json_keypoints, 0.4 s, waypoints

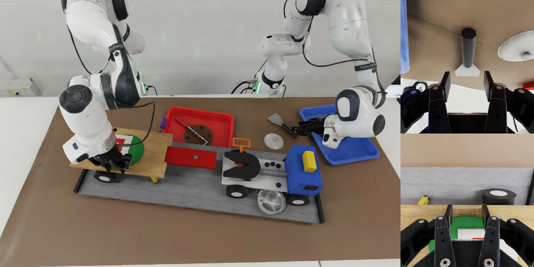R 662 -326 197, 0 0 -100, -15 -99 0, 45. L 394 426 69, -56 -37 -74, 56 -83 -1, 48. Camera 1029 -78 907, -58 5 -81, 4 100 3
{"right": {"points": [662.5, -325.0, 316.7, 666.8, -293.3, 196.6, 657.4, -357.7, 196.9]}, "left": {"points": [461.2, 470.5, 158.3, 412.7, 398.1, 69.1, 374.9, 454.2, 69.8]}}

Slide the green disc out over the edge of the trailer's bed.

{"right": {"points": [655.2, -323.8, 305.4, 659.5, -292.4, 185.3, 650.1, -356.5, 185.6]}, "left": {"points": [461.0, 470.6, 158.4, 412.7, 398.0, 69.2, 374.9, 454.3, 69.8]}}
